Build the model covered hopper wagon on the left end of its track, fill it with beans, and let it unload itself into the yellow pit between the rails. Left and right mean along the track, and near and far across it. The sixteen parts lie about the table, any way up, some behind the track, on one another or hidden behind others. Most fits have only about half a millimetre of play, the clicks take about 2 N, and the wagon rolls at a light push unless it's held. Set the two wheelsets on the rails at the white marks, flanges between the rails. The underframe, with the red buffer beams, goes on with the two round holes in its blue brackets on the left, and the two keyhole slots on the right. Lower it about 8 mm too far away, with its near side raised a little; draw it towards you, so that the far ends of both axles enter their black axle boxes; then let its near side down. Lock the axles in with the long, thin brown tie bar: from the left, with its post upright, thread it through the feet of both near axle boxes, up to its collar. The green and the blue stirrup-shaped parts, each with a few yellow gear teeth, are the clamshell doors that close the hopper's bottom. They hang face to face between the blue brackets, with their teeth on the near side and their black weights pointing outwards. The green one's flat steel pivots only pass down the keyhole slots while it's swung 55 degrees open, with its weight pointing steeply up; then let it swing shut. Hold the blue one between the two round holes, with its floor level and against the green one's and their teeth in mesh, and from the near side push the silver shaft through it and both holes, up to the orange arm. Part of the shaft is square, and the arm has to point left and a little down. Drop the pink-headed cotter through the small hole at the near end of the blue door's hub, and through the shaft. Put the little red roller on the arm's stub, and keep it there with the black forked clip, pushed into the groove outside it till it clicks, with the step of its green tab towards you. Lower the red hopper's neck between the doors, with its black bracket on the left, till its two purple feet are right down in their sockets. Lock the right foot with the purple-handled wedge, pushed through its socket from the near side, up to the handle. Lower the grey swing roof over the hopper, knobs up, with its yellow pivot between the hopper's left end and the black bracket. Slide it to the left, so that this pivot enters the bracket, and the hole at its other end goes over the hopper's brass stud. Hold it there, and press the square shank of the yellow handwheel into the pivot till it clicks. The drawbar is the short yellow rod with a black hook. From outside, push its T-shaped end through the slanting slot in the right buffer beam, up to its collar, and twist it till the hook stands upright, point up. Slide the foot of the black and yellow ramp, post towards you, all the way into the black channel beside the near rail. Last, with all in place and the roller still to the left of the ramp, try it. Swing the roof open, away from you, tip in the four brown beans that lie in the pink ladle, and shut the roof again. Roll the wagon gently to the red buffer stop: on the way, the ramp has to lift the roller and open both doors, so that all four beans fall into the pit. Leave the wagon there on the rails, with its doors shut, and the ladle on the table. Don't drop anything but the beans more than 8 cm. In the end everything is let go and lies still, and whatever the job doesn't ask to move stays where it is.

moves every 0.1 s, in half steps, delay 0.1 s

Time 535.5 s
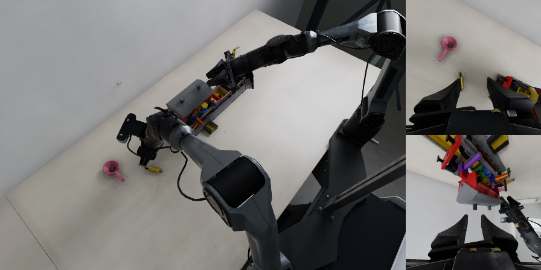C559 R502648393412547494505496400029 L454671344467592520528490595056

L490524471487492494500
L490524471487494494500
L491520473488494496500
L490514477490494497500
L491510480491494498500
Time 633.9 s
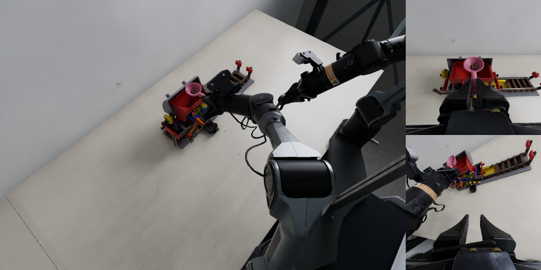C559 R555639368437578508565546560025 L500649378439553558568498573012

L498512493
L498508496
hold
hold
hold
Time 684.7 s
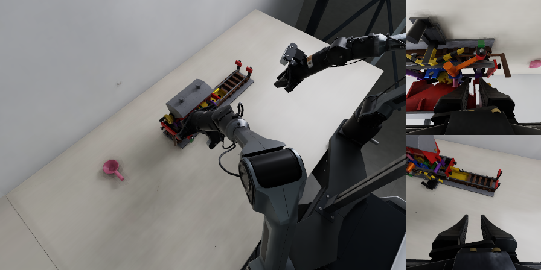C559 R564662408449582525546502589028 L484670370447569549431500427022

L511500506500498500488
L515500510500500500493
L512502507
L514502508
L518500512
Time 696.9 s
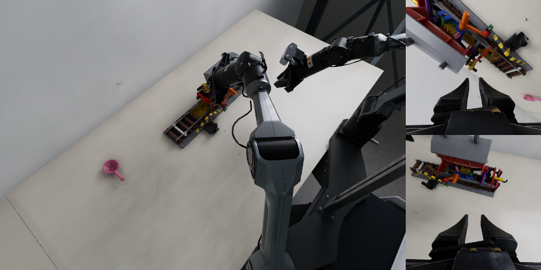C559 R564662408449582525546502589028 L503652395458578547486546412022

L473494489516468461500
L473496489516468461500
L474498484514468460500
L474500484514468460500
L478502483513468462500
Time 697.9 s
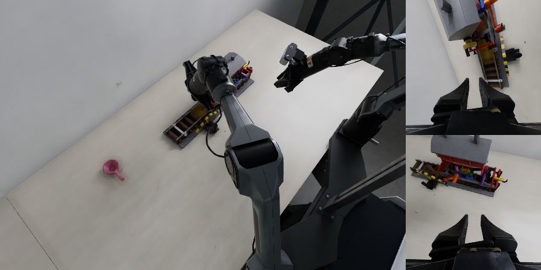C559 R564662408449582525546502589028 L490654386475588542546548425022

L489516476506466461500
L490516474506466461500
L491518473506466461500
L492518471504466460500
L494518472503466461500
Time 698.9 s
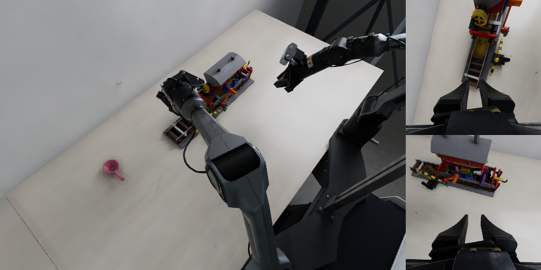C559 R564662408449582525546502589028 L482663373500593536590516460022

L502518476502466463500
L502518476500466462500
L503518477500466462500
L503518477500464462500
L503520477500464462500
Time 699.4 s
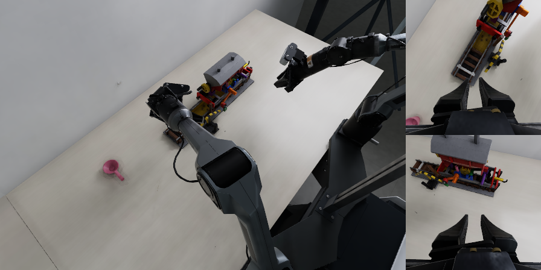C559 R564662408449582525546502589028 L481667365514592536598491485022

L505520478500464462500
L503518480500466462500
L503520480500466462500
L504520483499466463500
L505524481497464462500
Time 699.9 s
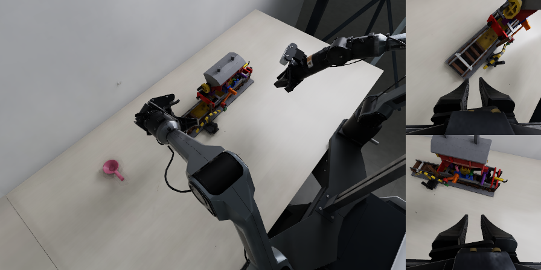C559 R564662408449582525546502589028 L480671360524589539596471507022

L505526481496464461500
L505530481497466459500
L505534484496466461500
L506534487494468462500
L506526492495476471500
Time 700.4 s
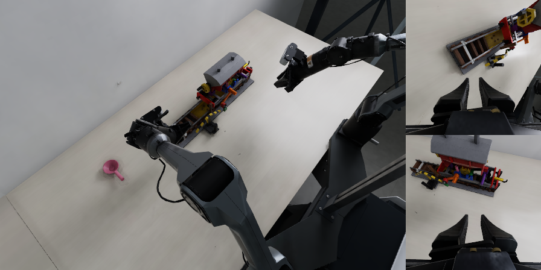C559 R564662408449582525546502589028 L479675355534584542582451529022

L507522495497482475500
L508522496498486480500
L508522496499488482500
L508524496498488483500
L507522498498488483500
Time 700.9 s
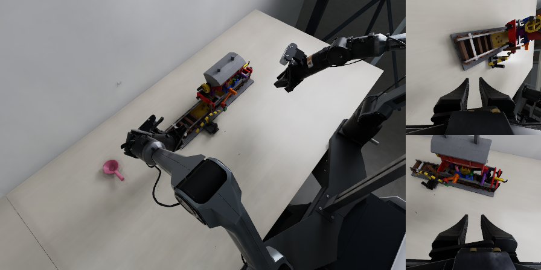C559 R564662408449582525546502589028 L479679352540580544571443540022

L507522498498488483500
L507516501498490486500
L506512502500494490500
L506508505501496493500
L506508505501498493500
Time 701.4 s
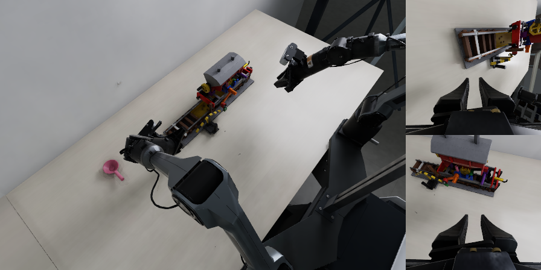C559 R564662408449582525546502589028 L479681351542579545567440544022

L506508505501498493500
L506508505501498493500
L503504505
L502500504
hold
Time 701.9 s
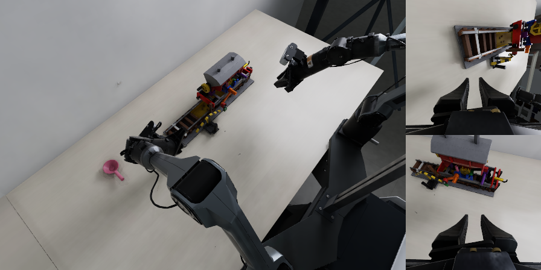C559 R564662408449582525546502589028 L480682352544578545564438545022

hold
hold
hold
hold
hold
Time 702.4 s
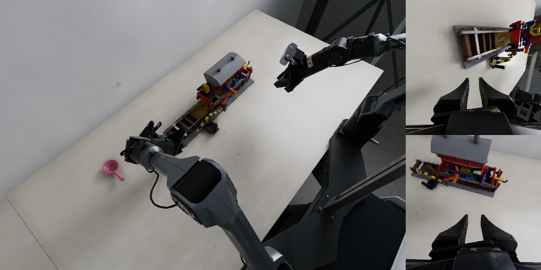C559 R564662408449582525546502589028 L480682352544578545564438545022

hold
hold
hold
hold
hold
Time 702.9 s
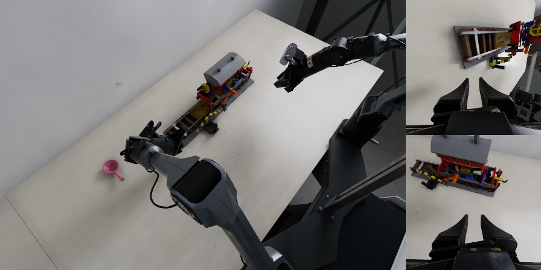C559 R564662408449582525546502589028 L480682352544578545564438545022

hold
hold
hold
hold
hold
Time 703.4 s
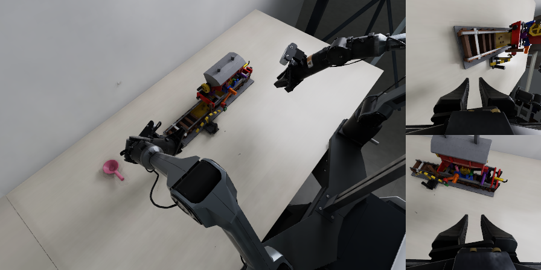C559 R564662408449582525546502589028 L480682352544578545564438545022

done
